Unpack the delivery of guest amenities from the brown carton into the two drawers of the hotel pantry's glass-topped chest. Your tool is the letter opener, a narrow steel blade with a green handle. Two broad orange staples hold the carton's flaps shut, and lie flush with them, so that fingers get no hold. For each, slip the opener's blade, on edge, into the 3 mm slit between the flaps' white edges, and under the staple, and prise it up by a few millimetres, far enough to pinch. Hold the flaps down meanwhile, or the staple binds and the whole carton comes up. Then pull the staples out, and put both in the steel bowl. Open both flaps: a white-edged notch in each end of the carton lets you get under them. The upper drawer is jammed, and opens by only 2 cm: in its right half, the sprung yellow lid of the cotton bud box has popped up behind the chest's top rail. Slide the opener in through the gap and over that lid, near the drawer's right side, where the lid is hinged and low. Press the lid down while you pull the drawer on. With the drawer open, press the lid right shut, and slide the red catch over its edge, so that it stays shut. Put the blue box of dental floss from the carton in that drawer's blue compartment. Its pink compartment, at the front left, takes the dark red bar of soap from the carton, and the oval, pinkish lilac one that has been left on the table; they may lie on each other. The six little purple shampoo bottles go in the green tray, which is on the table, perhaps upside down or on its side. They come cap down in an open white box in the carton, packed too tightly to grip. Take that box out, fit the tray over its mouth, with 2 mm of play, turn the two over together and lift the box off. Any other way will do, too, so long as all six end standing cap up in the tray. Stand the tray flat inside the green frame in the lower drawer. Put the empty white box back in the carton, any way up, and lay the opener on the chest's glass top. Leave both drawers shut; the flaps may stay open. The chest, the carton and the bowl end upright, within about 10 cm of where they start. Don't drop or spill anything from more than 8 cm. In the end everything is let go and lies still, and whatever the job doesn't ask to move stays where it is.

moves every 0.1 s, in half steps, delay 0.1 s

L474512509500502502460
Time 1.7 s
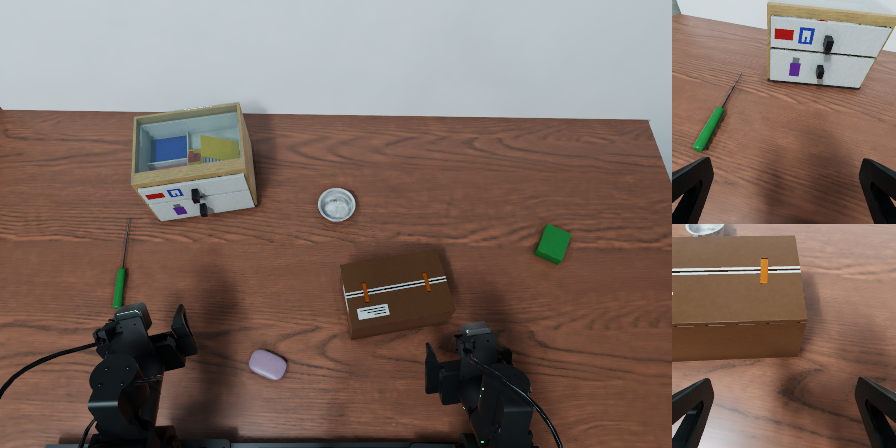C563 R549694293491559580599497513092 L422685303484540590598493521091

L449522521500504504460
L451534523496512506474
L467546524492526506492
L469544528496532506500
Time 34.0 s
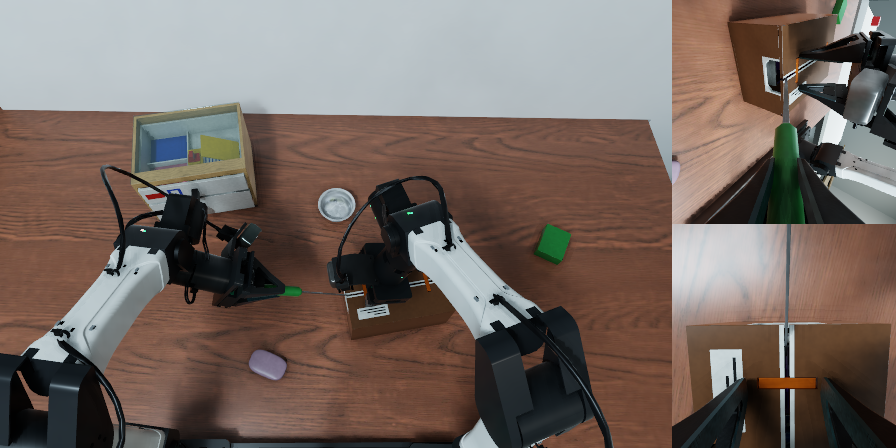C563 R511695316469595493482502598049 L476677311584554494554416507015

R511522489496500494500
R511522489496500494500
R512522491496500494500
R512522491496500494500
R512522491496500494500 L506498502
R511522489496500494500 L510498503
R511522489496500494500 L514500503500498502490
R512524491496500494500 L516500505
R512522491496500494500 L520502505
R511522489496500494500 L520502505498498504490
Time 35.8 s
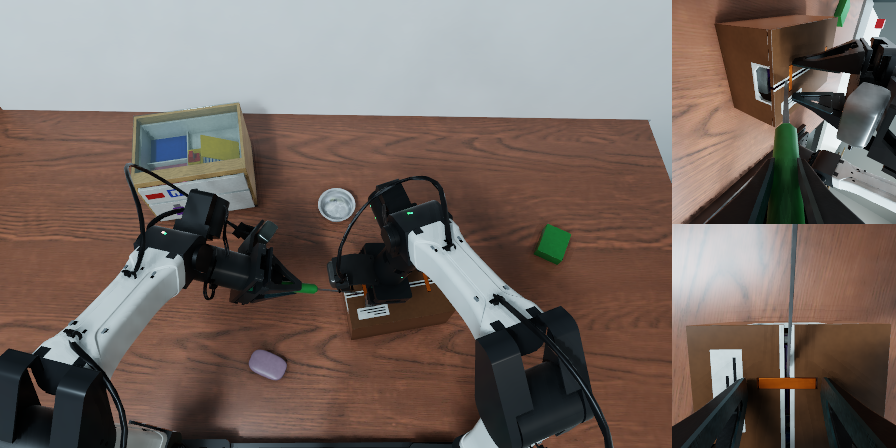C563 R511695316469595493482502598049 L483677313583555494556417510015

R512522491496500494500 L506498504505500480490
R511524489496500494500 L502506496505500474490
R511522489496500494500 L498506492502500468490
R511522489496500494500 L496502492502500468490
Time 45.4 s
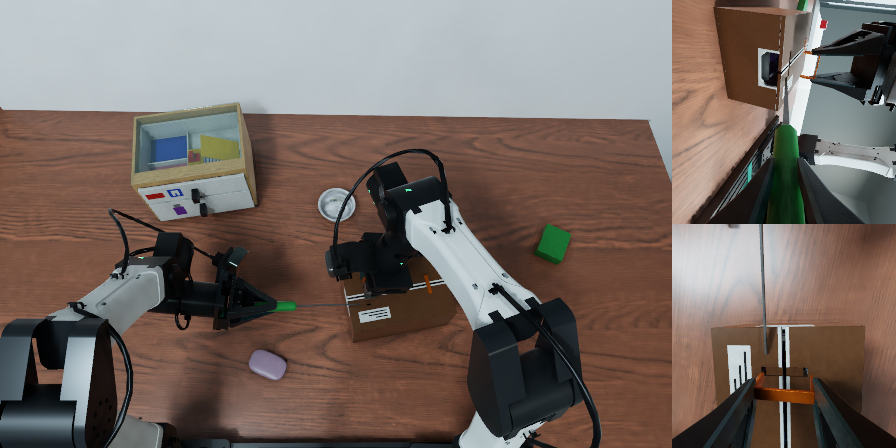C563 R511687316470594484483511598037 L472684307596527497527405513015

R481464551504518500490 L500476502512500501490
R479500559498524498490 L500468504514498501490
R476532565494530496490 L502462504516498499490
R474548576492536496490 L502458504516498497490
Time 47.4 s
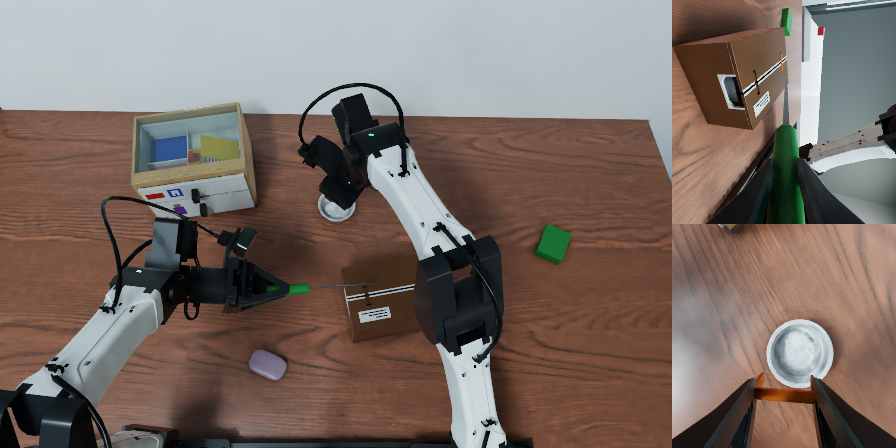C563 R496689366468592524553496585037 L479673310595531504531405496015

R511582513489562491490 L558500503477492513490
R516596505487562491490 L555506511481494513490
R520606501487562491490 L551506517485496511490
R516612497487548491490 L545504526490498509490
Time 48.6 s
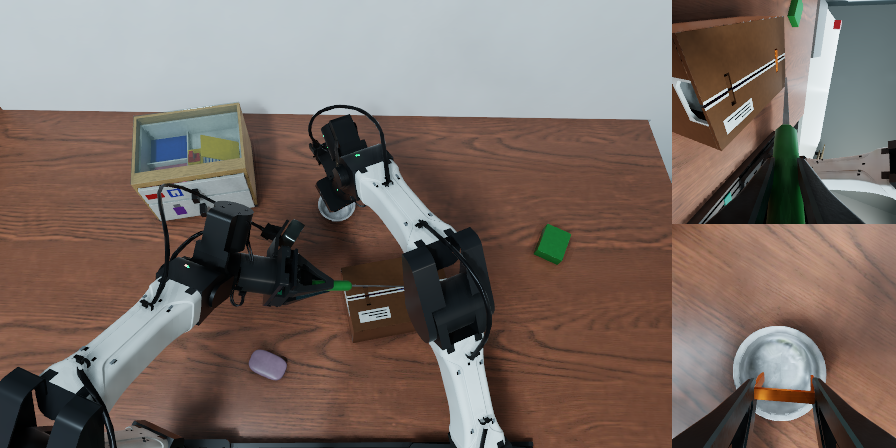C563 R498702373482592536586497551037 L497672312592539498539408504015

R503564484489504491490 L525508513496502504490
R503554484490504493490 L525508513
R501532490494502494490 L519508513
R502508498 L513508509
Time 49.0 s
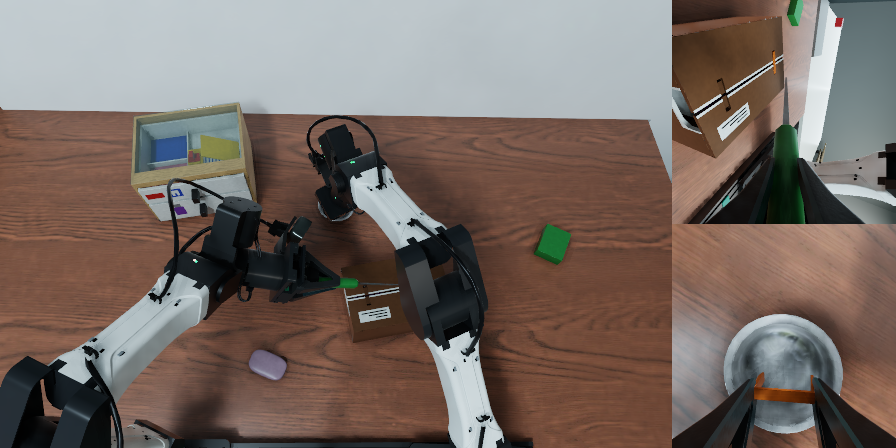C563 R498709371486594532586496550037 L499672313592540497540408504015

R500496502 L511506509
R500496502 L510506507
R498496502 L510506507
R498496502 L510506507
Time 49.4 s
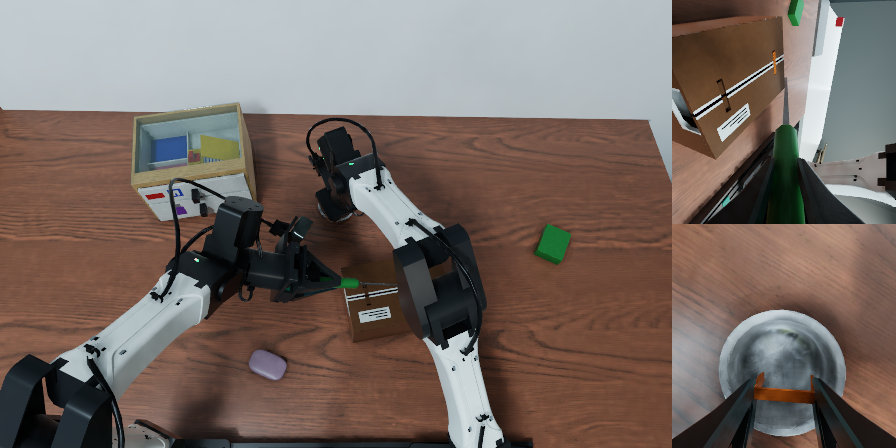C563 R499710371487594532587495549037 L499672313592540497540409504015

R498496502 L508506506
R498496502 L504504504
R498496502 L502502504
R498496502
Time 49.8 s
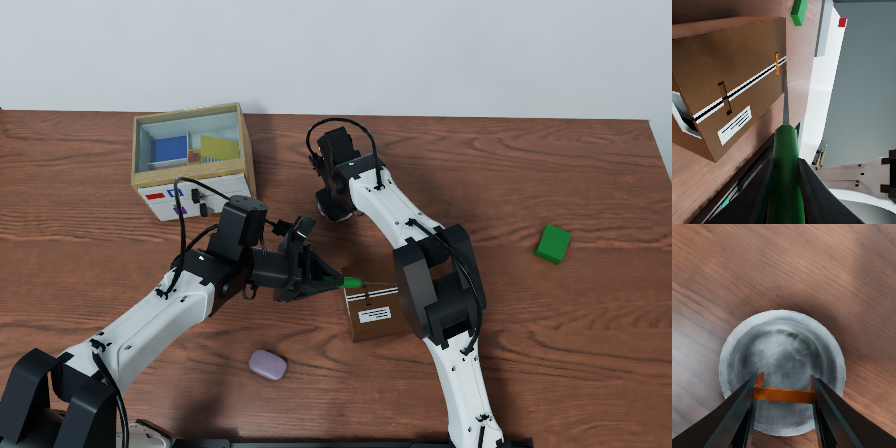C563 R499710371487594532587495549037 L501673314591541497541409505015

R498496502
R498496502
R498496502
R498496502502500502514
R498496502502500502513
R500496502502500500512
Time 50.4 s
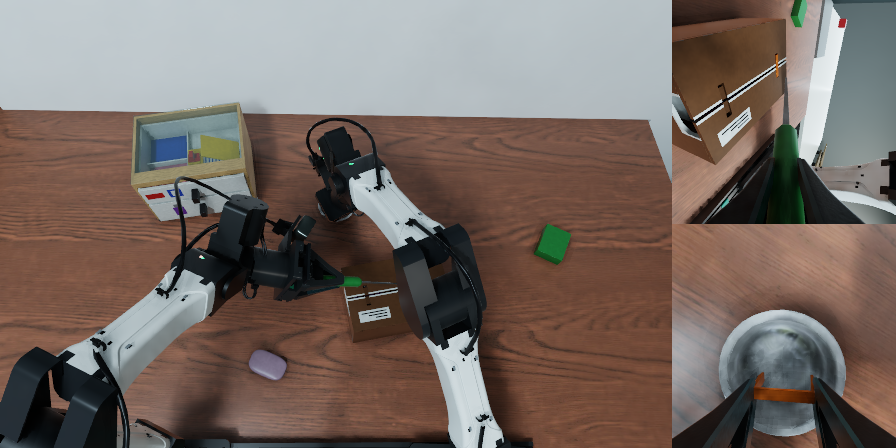C563 R499710371487594532587495549037 L501673314591541497541409505015

hold
hold
hold
R500474502 L506506500
R500448500 L512512501
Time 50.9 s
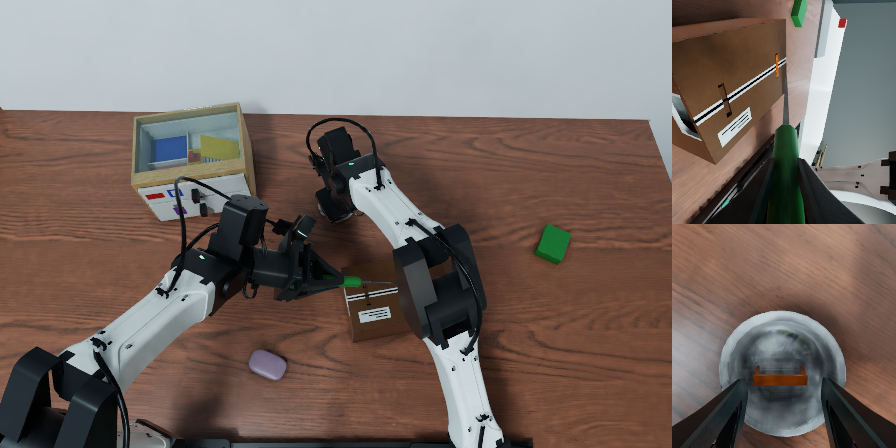C563 R499710371487594532587495549049 L501673314591541497541409505015

R506426496502494502500 L514520499
R510410493504486504500 L512528497
R527412479504472504500 L506526496494498502490
R535412472508458506500 L500524492492498504490
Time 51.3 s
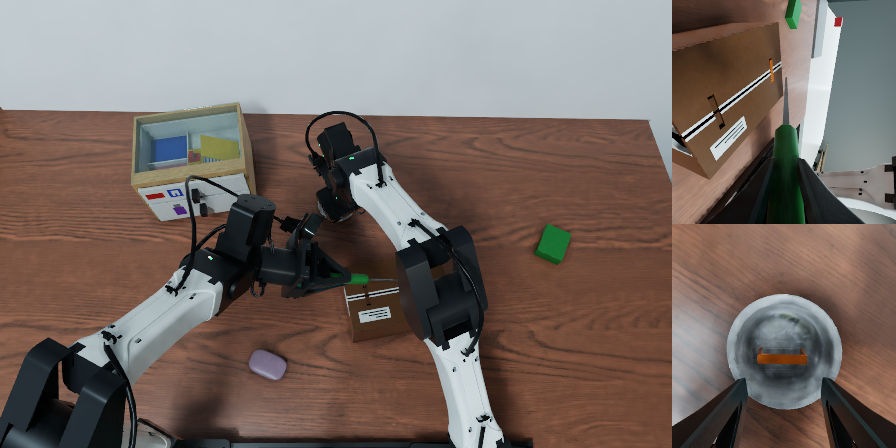C563 R500706368488595528585496552049 L504673315592540497540408501015

R550422463506450506500 L493522490492498504490
R557446451502446504500 L493520490492498504490
R555462441498442502500 L493520490492498504490
R550468433498440502500 L493520490492498504490
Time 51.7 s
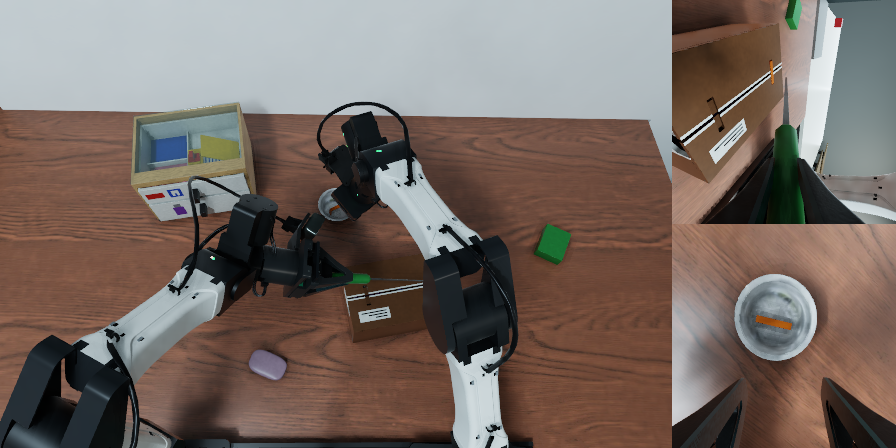C563 R506696365481594528574495567049 L504674316592540497540408502015

R550462431500440504500 L493518490492500504490
R550458429500440504500 L495516490494500502490
R552456425502440504500 L496512494
R552460425502440506500 L498506496
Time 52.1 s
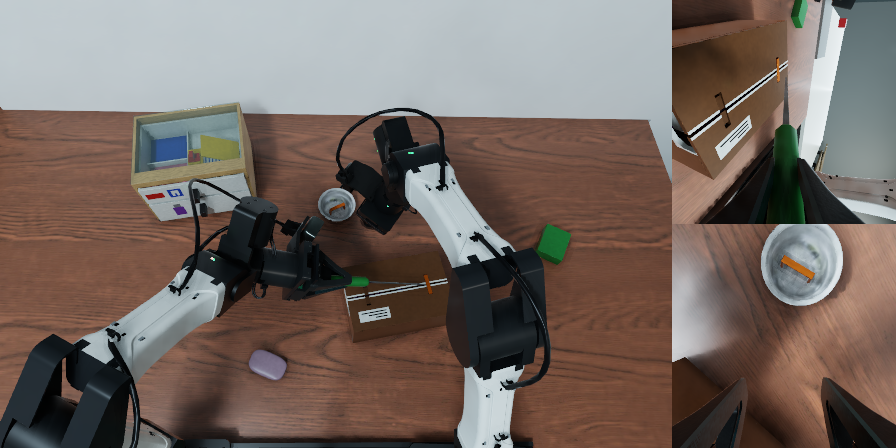C563 R515693355476595518554498584049 L504675315591541497541409504015

R535468442502454506500
R533470442502456506500
R536472432500454506500
R537474438500460506500
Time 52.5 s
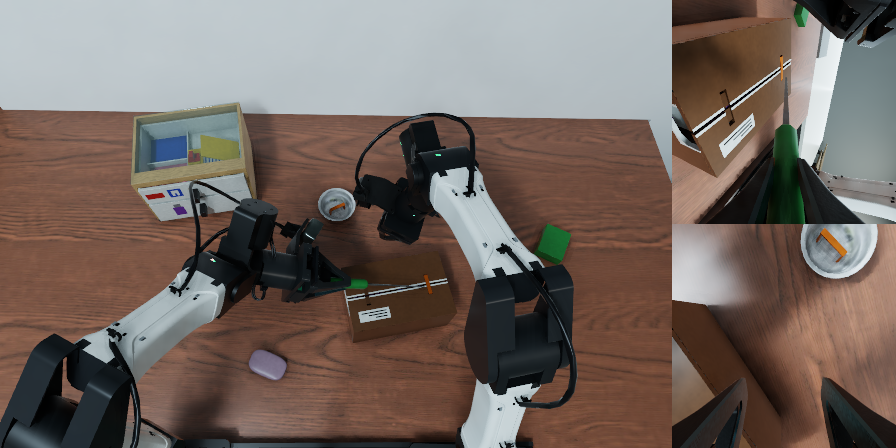C563 R523689345472595511531499595049 L504676314591541496541409505015

R539470440504460506500
R540472430502458506500
R536476432500462506500
R538476434502460506500
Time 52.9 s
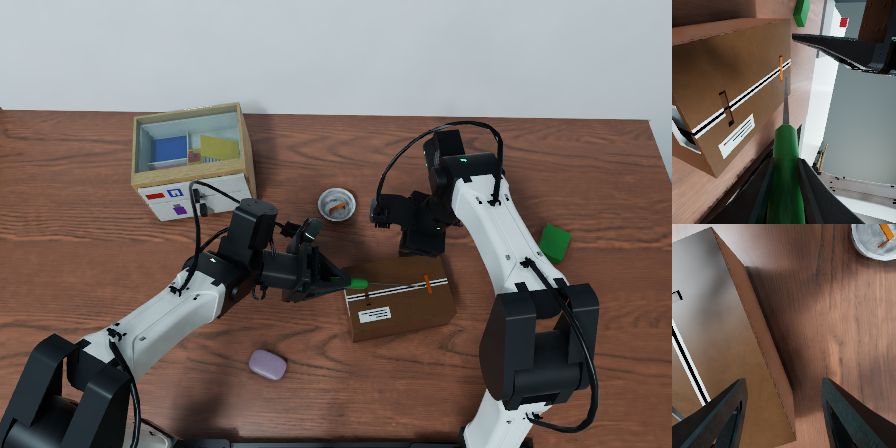C563 R529687337470595504515500599049 L504676314591541497541409505015

R536480434502462506500
R535482436500464506500
R523484453502472508500
R516498461502476508500
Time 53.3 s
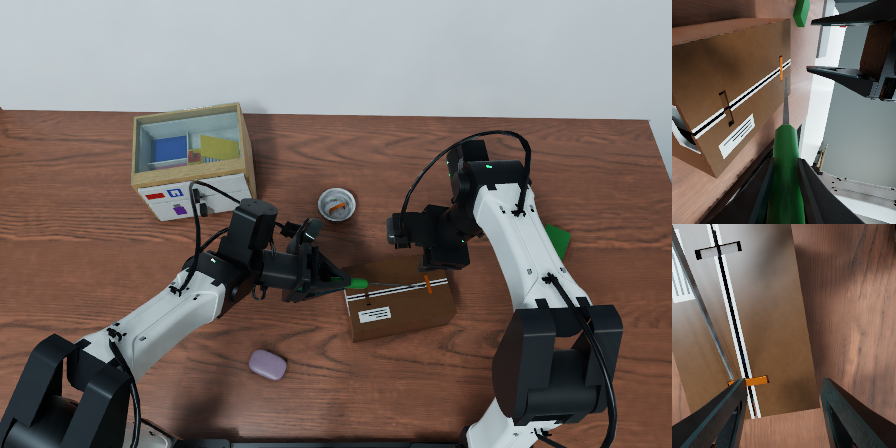C563 R535684329470595499498501600049 L504676314591541497541409505015

R512508463500480506500
R510512465498484506500
R510510469500488506500
R508506471500490506500
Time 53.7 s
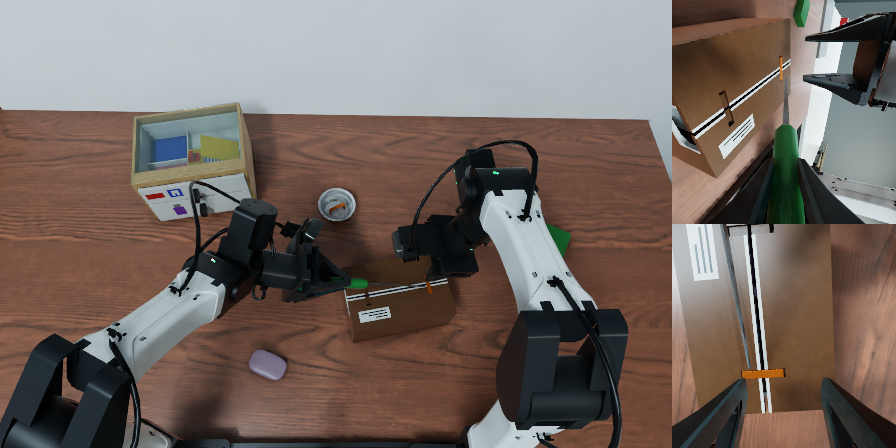C563 R538686324469595494487502599049 L504676314591541497541409505015

R509504475502492506500
R507504480502492506500
R509504479502494506500
R507502482502494506500
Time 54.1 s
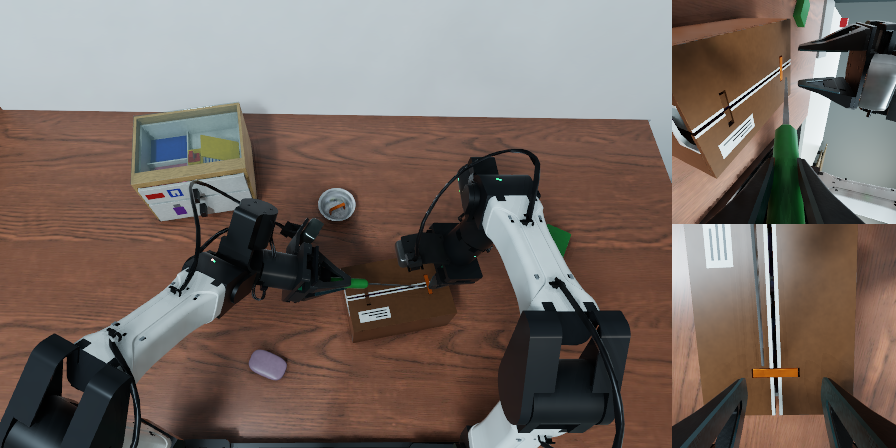C563 R539689322469595493483502599049 L504676314591541497541409505015

R503498484502496504500
R501494486
R499492488
R499494488
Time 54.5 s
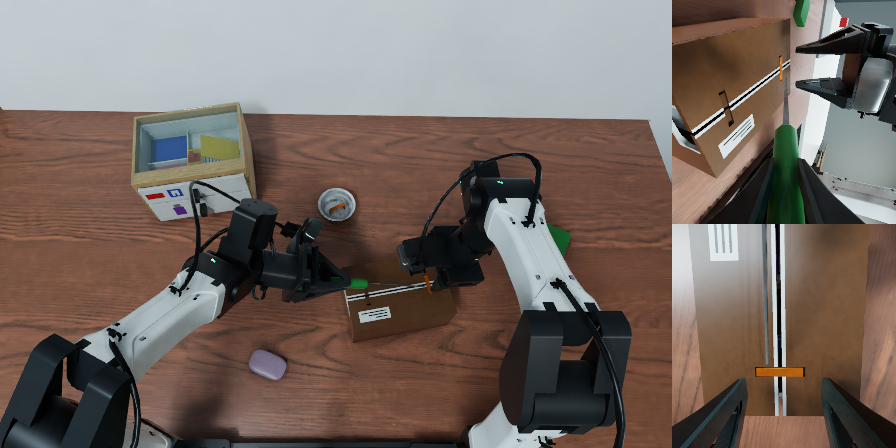C563 R540689321469595492482502598049 L504676314591541496541409505015

R499494488
R500494492
R500496494
R500498496
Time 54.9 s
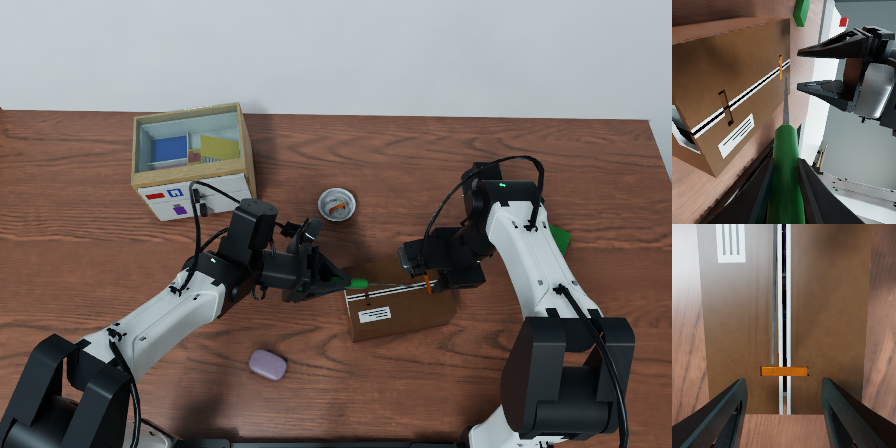C563 R540689320469595493481501598049 L504676314591541496541409505015

hold
hold
hold
hold
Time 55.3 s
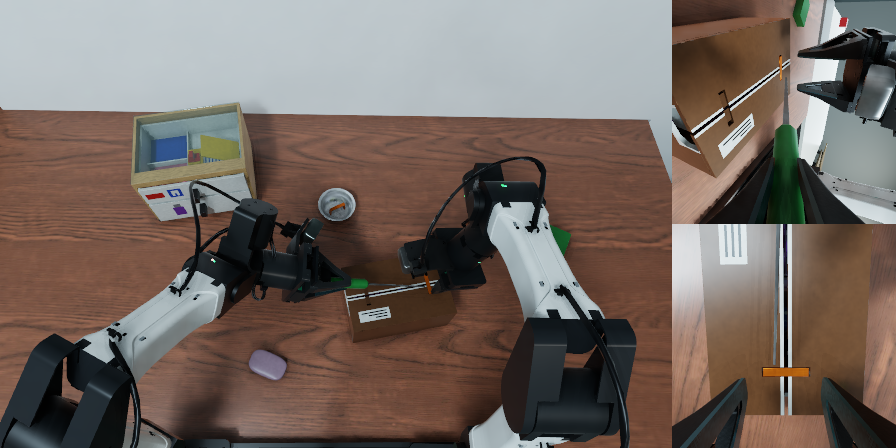C563 R540689320468594493481501598049 L504676314591541496541409505015

R500512500 L498504506498496504490
R500522502 L497508510498492506490
R500530502 L497508510498492506490
R500530502 L497508510500492506490
R500528502 L496506508500494504490
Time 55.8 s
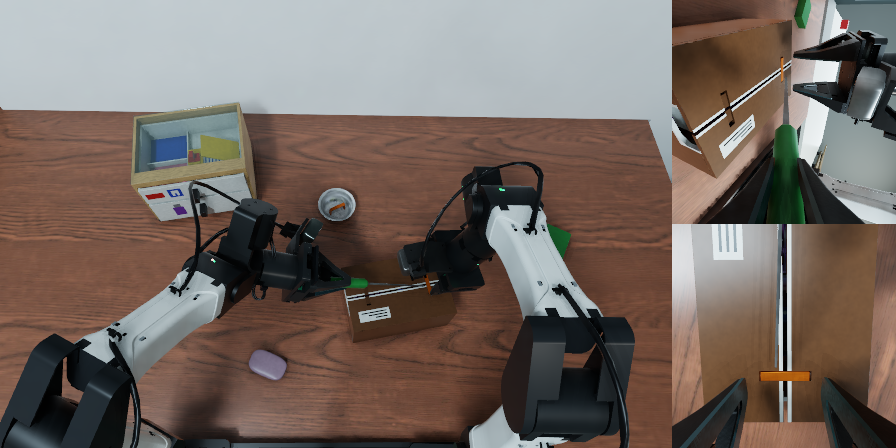C563 R540691320468594494481500598049 L504676315591542497542409506015

R502526498 L496506506500496504490
R504526496494500498500 L498504506
R504524496492500498500 L498504506
R506526498492500496500 L498504506
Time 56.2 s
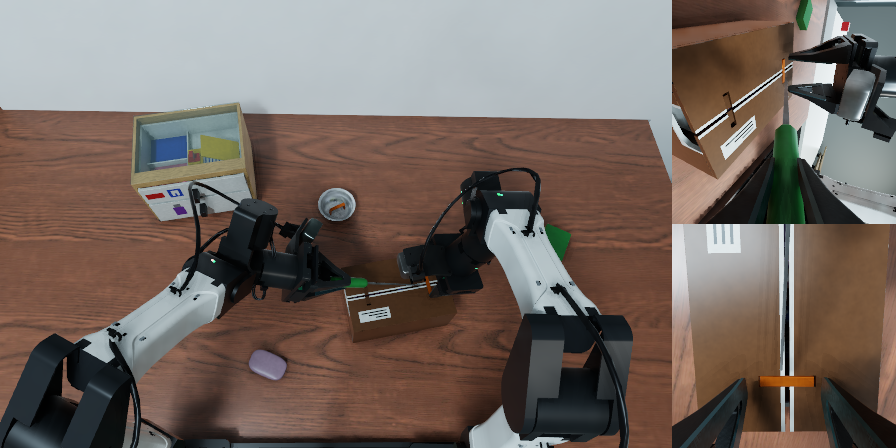C563 R540693319468594494481500598049 L503677315591542498542410507015

R508530498492500494500 L498502504
R508532496492500494500
R508528496492500494500
R508524498492500494500
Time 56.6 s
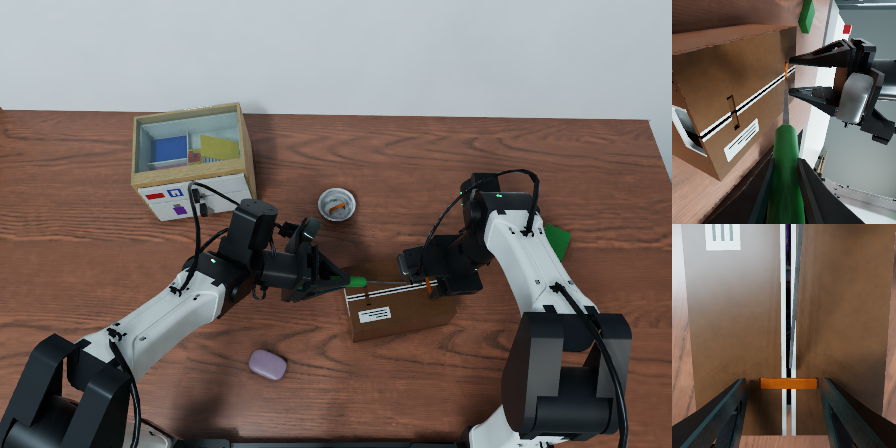C563 R540694319468594494481500598049 L503677315590543499543410507015

R506522500492500496500
R506522500492500496500
R506522500494500496500
R506518500494500496500
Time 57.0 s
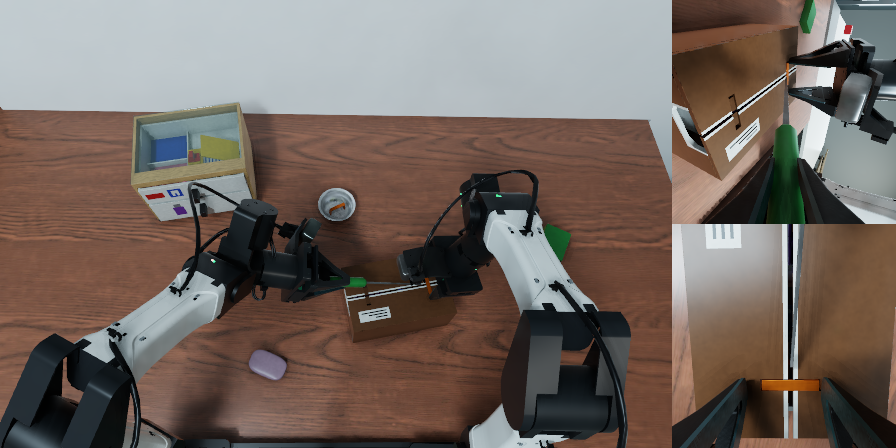C563 R540695319468594493481501598049 L503678315590543499543410507015

R506518500494500496500
R506518500494500496500
R506518500494500494500
R506518500494500494500
R506518500494500494500
R506518500494500496500
R506518500494500496500
R506518500494500496500
R506518500494500494500
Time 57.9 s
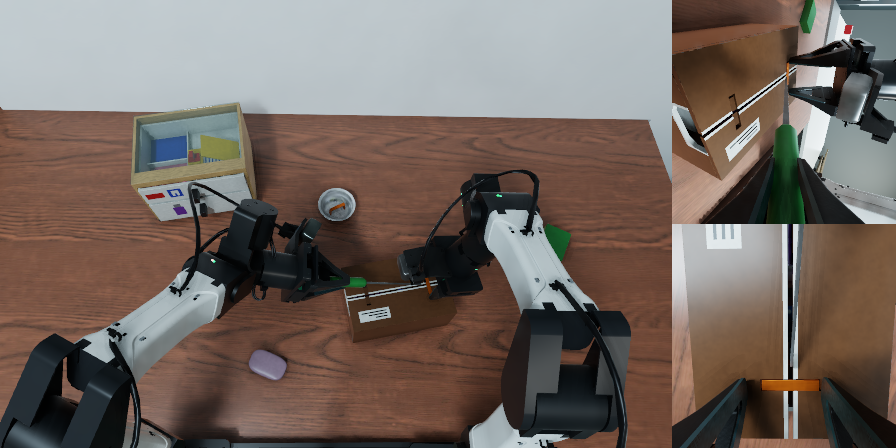C563 R540695319467594493481501598049 L503678315590543499543410508015

R506518500496500494500
R504518500496500494500 L502504502
R504518500494500494500 L502510502498500502490
R504518500494500494500 L500512502
R504518500494500494500 L500514502
R504518500496500494500 L500516502496500502490
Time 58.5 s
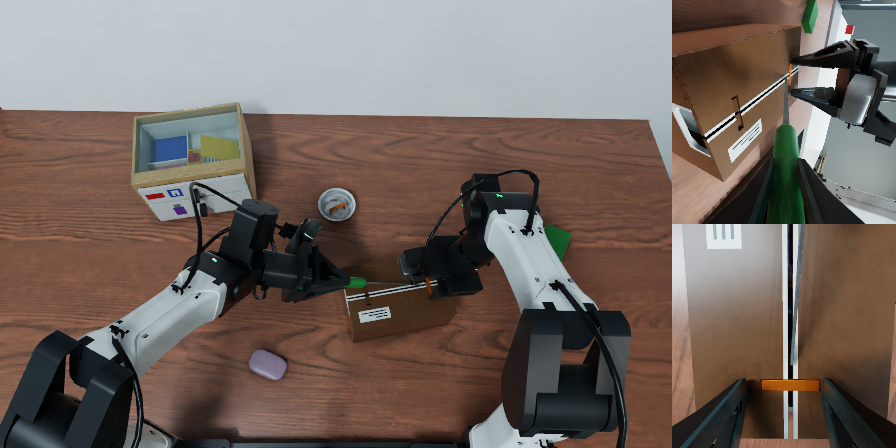C563 R540695319467594493481501598049 L503678316590544498544410508015

R504518500496500494500 L500514502
R504518500494500494500 L500510502
R504518500494500494500
R504518500496500494500
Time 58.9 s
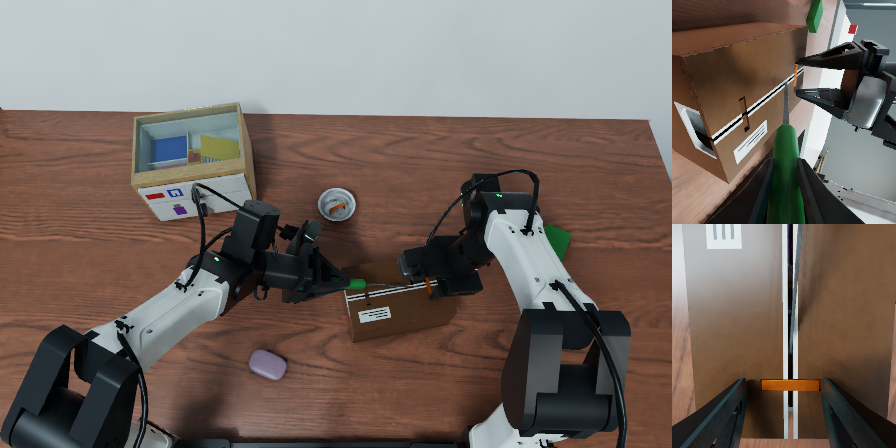C563 R540695319467594493481501598049 L503680316589545498545411510015

R504518500496500494500
R504518500494500494500 L500502498504502500490
R504518500494500494500 L500502496506504500490
R504518500496500494500 L500502496506504500490
R504518500496500494500
R504518500494500494500
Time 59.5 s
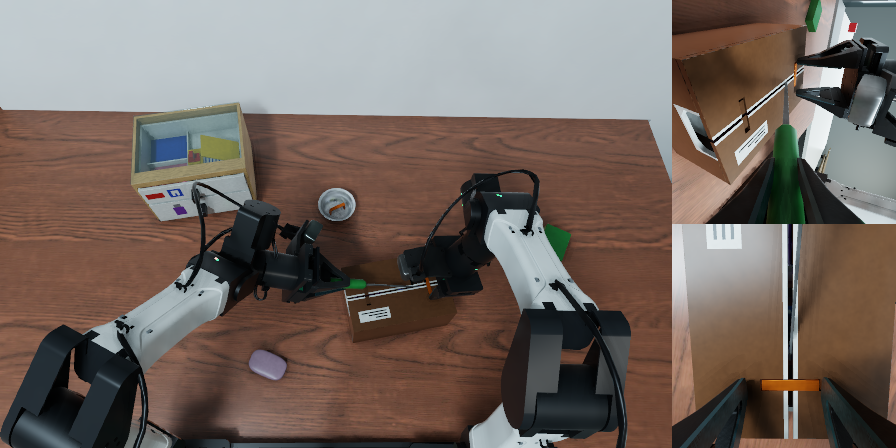C563 R540695319467594493481501598049 L503680316589545498545411507015

R504518500494500494500
R504518500496500494500
R504518500496500494500
R504518500494500494500
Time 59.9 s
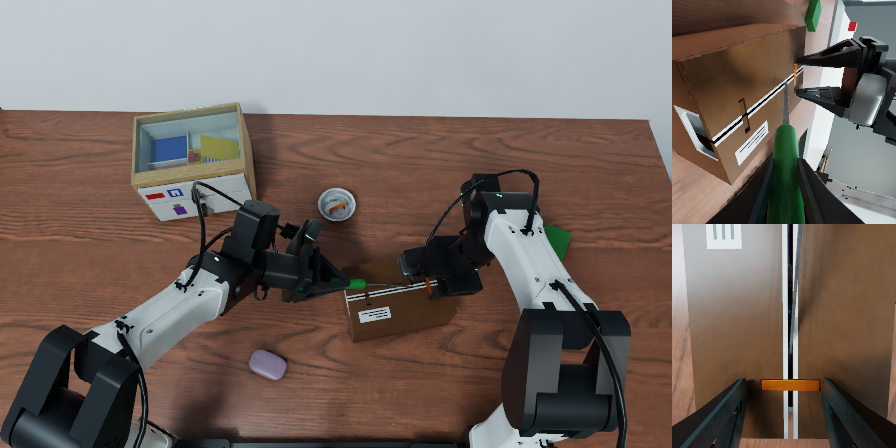C563 R540695319467594493481501598049 L503680316589545498545411506015

R504518500494500494500
R504518500496500494500
R504518500496500494500
R504518500494500494500
R504518500494500494500
R504518500496500494500
R504518500496500494500 L504502498498500502490
R504518500494500494500 L508504498498498502490
R504518500496500494500 L512504497
R504518500496500494500 L516504499498496504490
R504518500494500494500 L518504497496492504490
R504518500494500494500 L522504497496492504490
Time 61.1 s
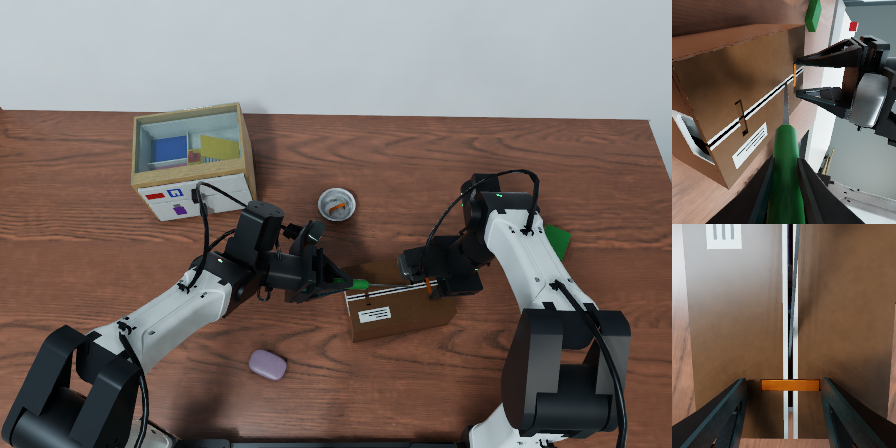C563 R540695319467594493481501598049 L504680315589545498545411505015

R504518500496500494500 L522506497494490506490
R504518500496500494500 L522508497492488506490
R504518500496500494500 L524506497492488506490
R504518500494500494500 L524506497492488506490
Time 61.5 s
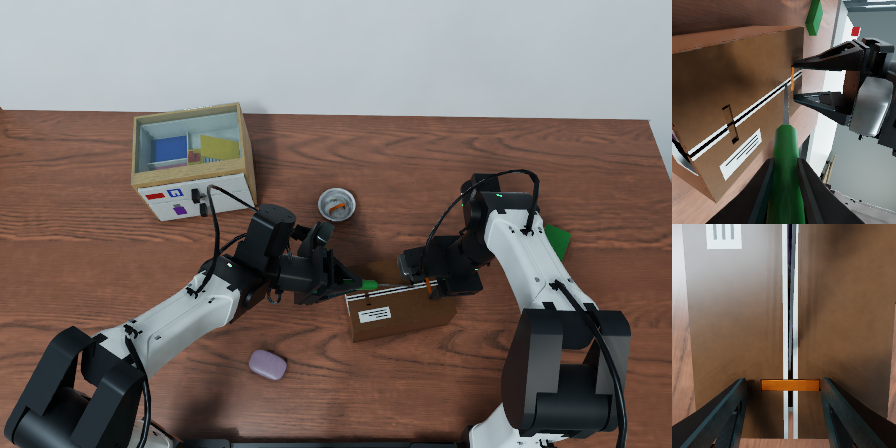C563 R540695319467594493481501598049 L508680315588547501547412505015

R504518500496500494500 L522506497492488506490
R504518500496500494500 L524504497494488504490
R504518500494500494500 L518502497494492502490
R504518500494500494500 L510502497494494502490
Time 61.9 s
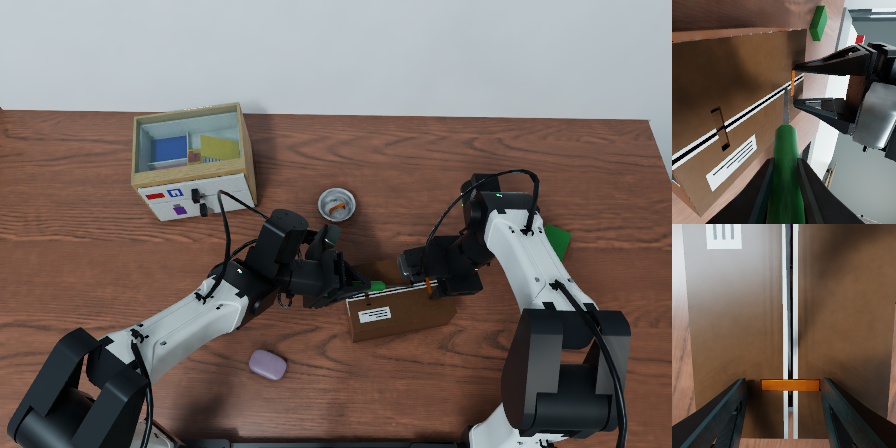C563 R540695319467594493481501598049 L512681315587549504549413508015

R504518500496500494500 L508494500496496498490
R504518500496500494500 L512486501498498492490
R504518500496500494500 L506486502499500486490
R504518500494500494500 L496492502499502482490
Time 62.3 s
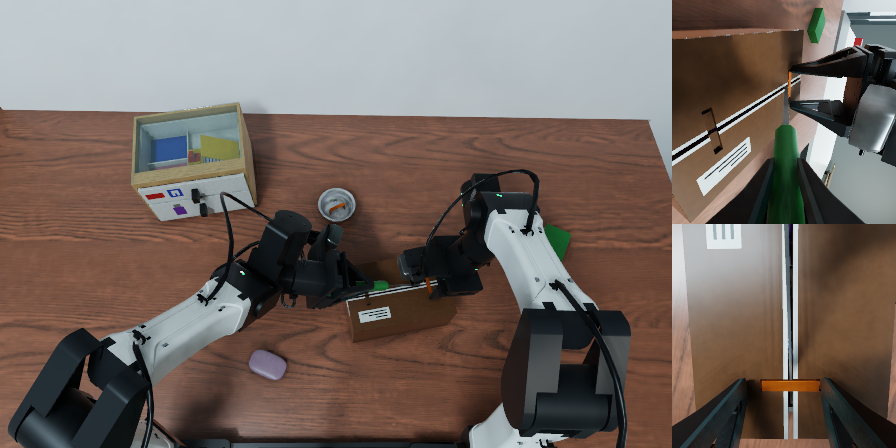C563 R540695319467594493481501598049 L513681315587549505549413509015

R504518500494500494500 L492492500501506478490
R504518500496500494500 L490490499499510478490
R504518500496500494500 L490486497499510480490
R504518500496500494500 L488484497499508480490
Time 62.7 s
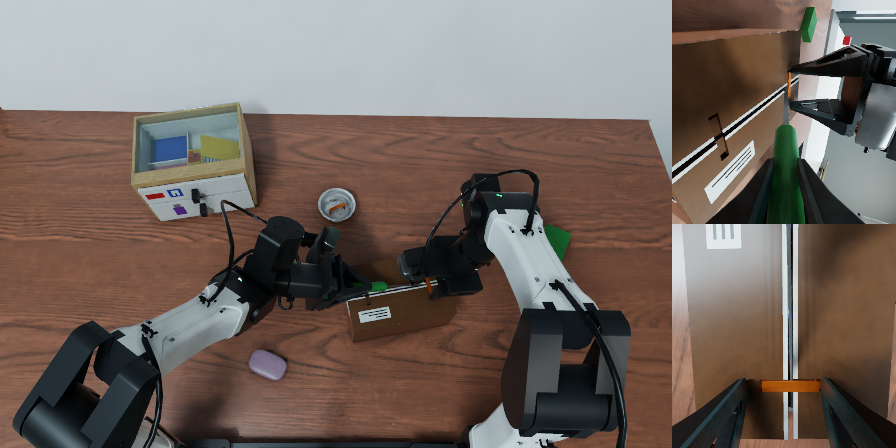C563 R540695319467594493481501598049 L512683315590542505542410507015

R504518500496500494500 L486484497501508478490
R504518500496500494500 L490482497499508480490
R504518500496500494500 L492480496497508482490
R504518500496500494500 L496474496499506484490
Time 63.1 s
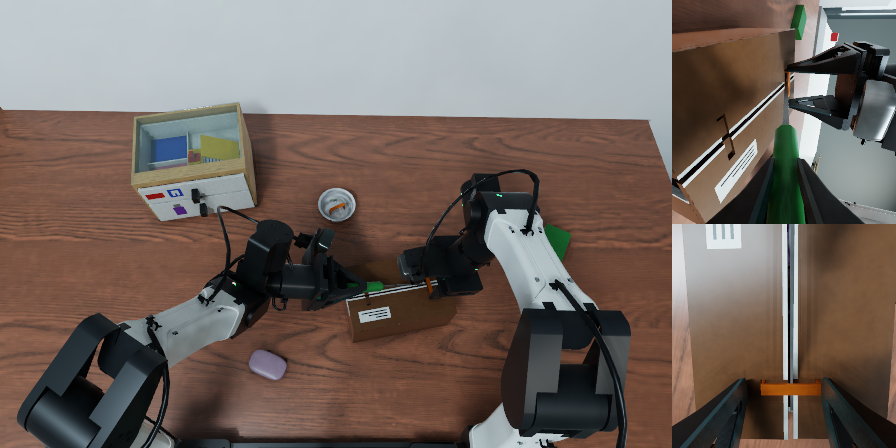C563 R540695319467594493481501598049 L510683315593536504535407506015

R504518500496500494500 L496474494499506486490
R504518500496500494500 L498474496499506488490
R504518500496500494500 L498474496499506490490
R504518500496500494500 L500474496501506490490
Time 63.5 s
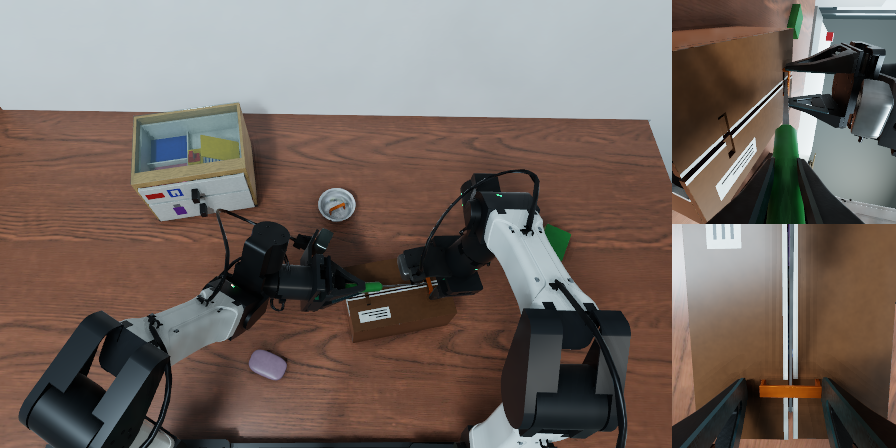C563 R540695319467594493481501598049 L510683315594533504533406507015

R504518500496500494500 L500474496501506490490
R504518500496500494500 L500476496502506492490
R504518500496500494500 L502480496502504494490
R504518500496500494500 L502480496504504494490
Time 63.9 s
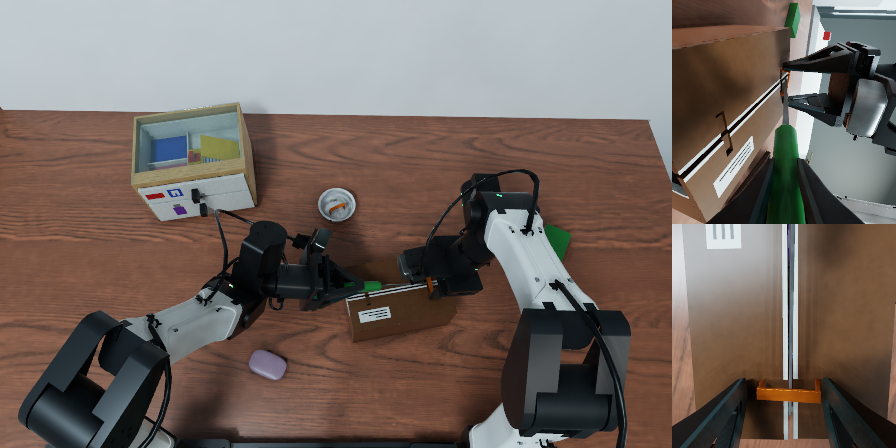C563 R540695319467594493481501598049 L509683315595532503532405508015

R504518500496500494500 L504480496504506494490
R504518500496500494500 L504482496506506496490
R504518500496500494500 L504482498506504496490
R504518500496500494500 L504482498506504496490
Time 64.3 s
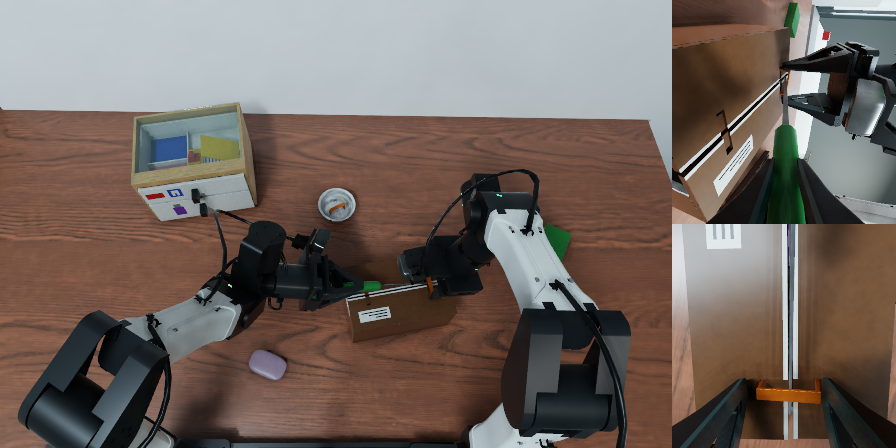C563 R540695319467594493481501598049 L509683315595531503531405509015

R504518500496500494500 L504484498506504496490
R504518500496500494500 L504484498506504496490
R504518500496500494500 L504484498504504496490
R504518500496500494500 L504486498504504498490
R504518500496500494500 L504486498504504498490
R504518500496500494500 L504486498504504498490
R504518500496500494500 L504486498
R504518500494500494500 L504488498
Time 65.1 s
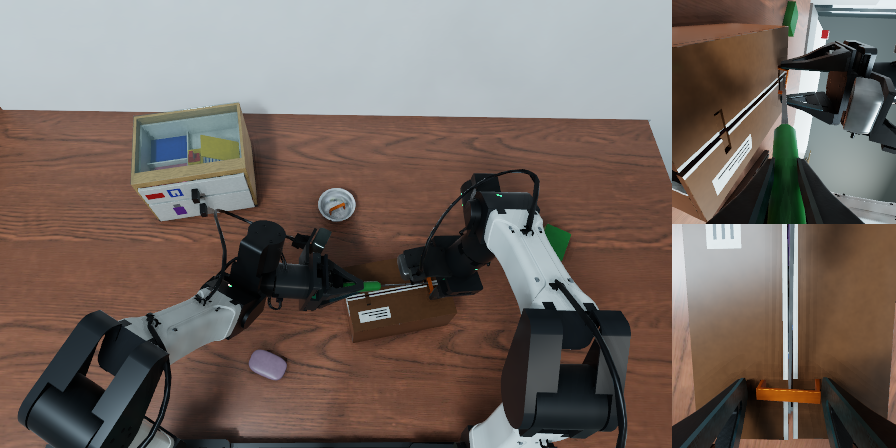C563 R540695319467594493481501598049 L509682315595531502531405508015

R504518500496500494500 L504488500
R504518500496500494500 L504488500
R504518500496500494500 L502488502
R504518500496500494500 L502488502
